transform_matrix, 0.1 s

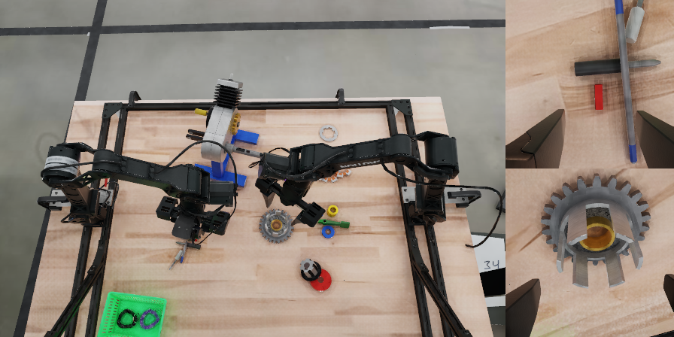R -13 -66 86, -34 27 -90, -63 -78 0, 76. L -46 169 57, -30 9 -95, 27 96 0, 43. Camera -276 -16 1053, 38 2 -92, 0 -100 -3
right matrix: 0.703 -0.627 -0.335 -0.013 -0.567 -0.779 0.268 -0.066 -0.429 0.001 -0.903 0.086; gripper: 0.076
left matrix: -0.915 0.272 -0.299 -0.046 0.257 0.962 0.087 0.169 0.311 0.002 -0.950 0.057; gripper: 0.043

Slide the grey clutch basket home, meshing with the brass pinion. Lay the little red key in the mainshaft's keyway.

right matrix: 0.705 -0.625 -0.335 -0.020 -0.561 -0.780 0.277 -0.061 -0.434 -0.008 -0.901 0.063; gripper: 0.075
left matrix: -0.920 0.265 -0.290 -0.047 0.255 0.964 0.072 0.170 0.299 -0.007 -0.954 0.043; gripper: 0.024
